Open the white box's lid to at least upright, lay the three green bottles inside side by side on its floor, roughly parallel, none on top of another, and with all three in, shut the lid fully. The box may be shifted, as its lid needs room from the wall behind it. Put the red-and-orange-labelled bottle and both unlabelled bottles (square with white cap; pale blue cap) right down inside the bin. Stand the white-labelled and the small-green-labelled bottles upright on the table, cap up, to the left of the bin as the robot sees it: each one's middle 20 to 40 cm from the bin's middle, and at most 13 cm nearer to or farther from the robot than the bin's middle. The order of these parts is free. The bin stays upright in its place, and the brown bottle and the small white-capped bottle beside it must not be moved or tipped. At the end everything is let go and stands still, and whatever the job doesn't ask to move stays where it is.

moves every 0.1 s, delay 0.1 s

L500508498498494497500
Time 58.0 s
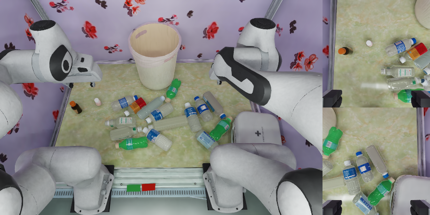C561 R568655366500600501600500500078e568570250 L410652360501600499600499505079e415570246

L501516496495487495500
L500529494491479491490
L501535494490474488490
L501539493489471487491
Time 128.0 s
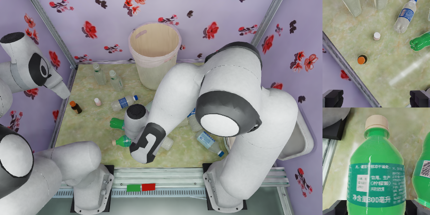C561 R460713322483598497482500598058e534573303 L380662360500600498579499439076e418566256

R503473500
R521472499498501499500
R538482497496501499500
R556496496495501500500
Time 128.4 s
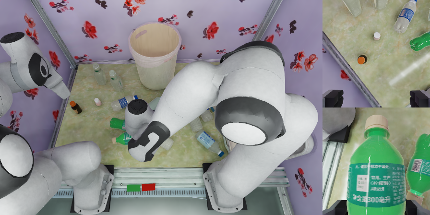C561 R467704322483598494483503598058e542568296 L380662360500600498579499439076e418566256

R562496495494502501500
R566495493490502495500
R567495493486502490500
R567496496481502483500
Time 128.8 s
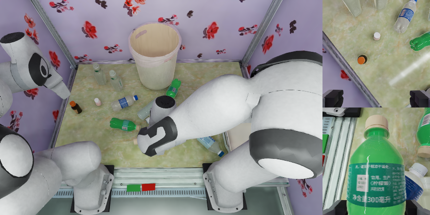C561 R494704319490598481487518598058e553564284 L380662360500600498579499439076e418566256

R568496497478502480500
R567495497477503482500
R566495498477504486500
R567497497477505493500
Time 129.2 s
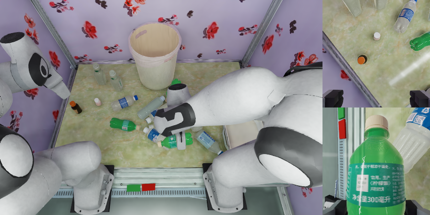C561 R523703317510586450500550586058e558563283 L380662360500600498579499439076e418566256

R567498497477506498500
R567499497480507508500
R568499497483507513500
R567500497490508519500
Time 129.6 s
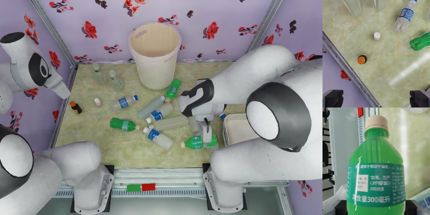C561 R550702315498568427502573568058e563564292 L380662360500600498579499439076e418566256

R567502497495507522500
R567502497504507521500
R569502497509505518500
R568502498514503508500
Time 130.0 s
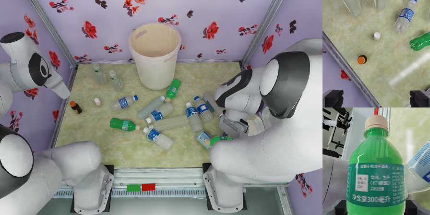C561 R577703314470565430486569571058e572564295 L380662360500600498579499439076e418566256

R568502496516502500500
R562503495515500493500
R556503494512501489500
R539519492508500489500
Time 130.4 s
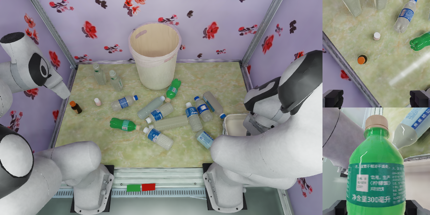C561 R604704313473580447492553584058e578564291 L380662360500600498579499439076e418566256

R525533490506500490500
R510541488504500493500
R505539491503500494500
R502526494502500497500
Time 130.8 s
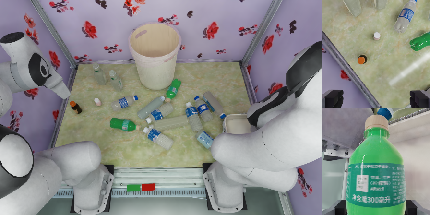C561 R610719309482586453498547588058e585567299 L380662360500600498579499439076e418566256

R502518497
R502507499500500499514
R502502500500500499510
R501499500500500499506
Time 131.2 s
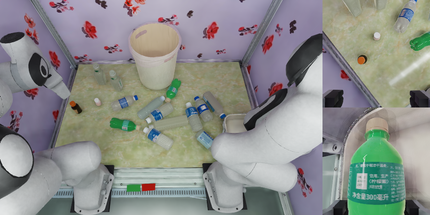C561 R610723309483587454498546589070e589569306 L380662360500600498579499439076e418566256

hold
hold
hold
hold
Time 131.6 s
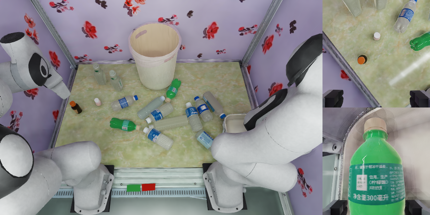C561 R610723309484587454498546589067e589569306 L380662360500600498579499439076e418566256

hold
R500485502499500502500
R500471505498500503500
R495453513497500504500
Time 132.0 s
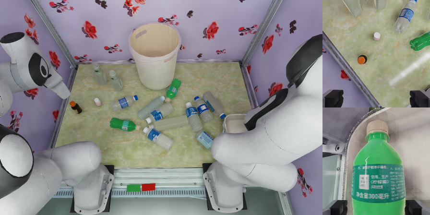C561 R610718309482586453497548588067e585567299 L380662360500600498579499439076e418566256

R490447517496500504500
R489457516496500504500
R493470512498501503500
R497489504
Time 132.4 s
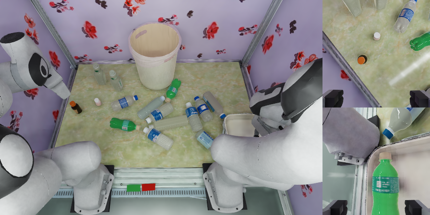C561 R607700315478583449495551586067e575563282 L380662360500600498579499439076e418566256

R498497502
hold
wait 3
R490501508501496502500
R481502516502493503500
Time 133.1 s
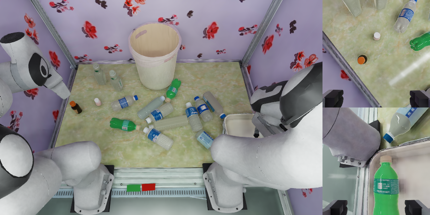C561 R606699316478583449493551586067e574563281 L380662360500600498579499439076e418566256

R464503528503490503500
R456503534504487504500
R450503538505486502505
R451504539507486500505
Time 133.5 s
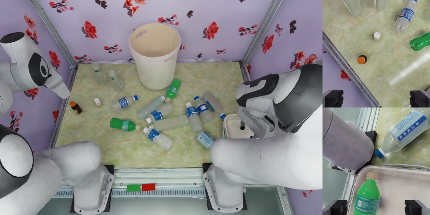C561 R589701329484585450475545586067e572563284 L380662360500600498579499439076e418566256

R452504539510485498506
R451504538513485497500
R451504538516486497505
R451504538518486498505
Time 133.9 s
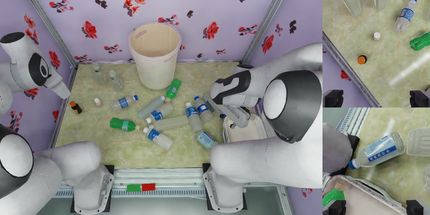C561 R568702345497594465456530585070e568563287 L380662360500600498579499439076e418566256

R452505538520485499506
R452505539522485500505
R451505539522485500505
R452505539521485500500
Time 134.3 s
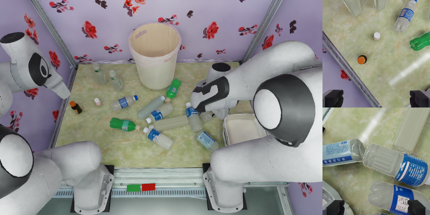C561 R548703362501600496437504577074e564564293 L380662360500600498579499439076e418566256

R452505540518485499500
R453505540516486499500
R463504533512489499500
R471502526509491499500
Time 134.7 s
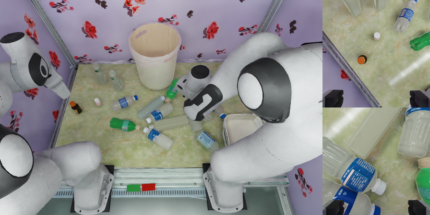C561 R529705376500598519422488562074e560567306 L380662360500600498579499439076e418566256

R475502521507492499500
R476501520507493499500
R469502527510491499500
R462504533512488499500
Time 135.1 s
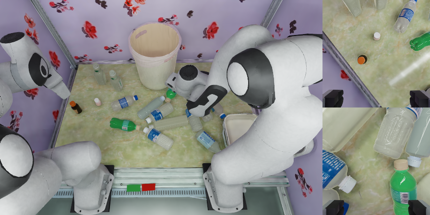C561 R518705385498596530415483550074e556571315 L380662360500600498579499439076e418566256

R468504529510490499500
R479503519507494499500
R495499507503498500500
R499498503
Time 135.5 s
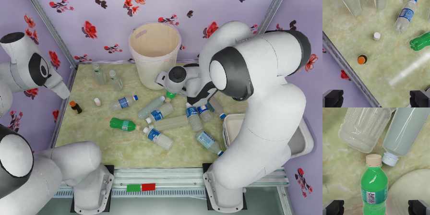C561 R507706393495592539410479539074e551575322 L380662360500600498579499439076e418566256

hold
hold
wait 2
R500515501
R498530503
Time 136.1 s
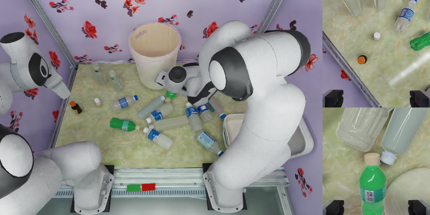C561 R508707393495592539410479539075e549577324 L380662360500600498579499439076e418566256

R497542506
R496540510500499500500
R498528510
R498520509
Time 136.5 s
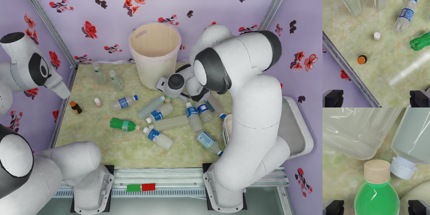C561 R507724395496592538410480538075e544585333 L380662360500600498579499439076e418566256

R498508506501500501495
R499502502501500500495
R499499500501500500495
R500499500501500500495
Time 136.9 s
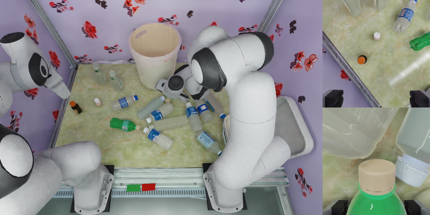C561 R507726397495592539410479538067e543589337 L380662360500600498579499439076e418566256

R500499500500500500495
R500499501500501500495
R499499500500500500495
R500500499500500500495
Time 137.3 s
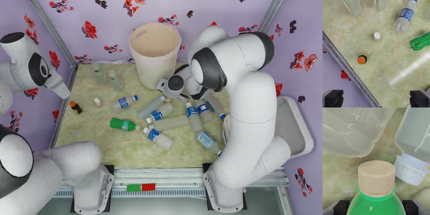C561 R507726397495592539410479538061e543588337 L380662360500600498579499439076e418566256

R501500500500500500495
R501485500500500500507
R500471498
R500465497
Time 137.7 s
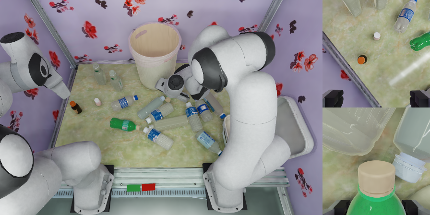C561 R507720397495592539410479538060e544586334 L380662360500600498579499439076e418566256

R501472496
R501489499
R500497501
R500502500
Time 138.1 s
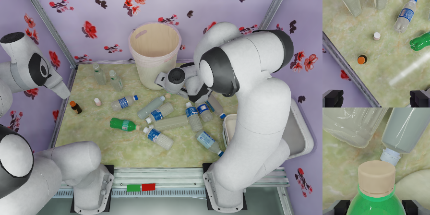C561 R507713396495592539410479538060e547580327 L380662360500600498579499439076e418566256

hold
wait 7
R501487499
R502474499
R517473487497506497500
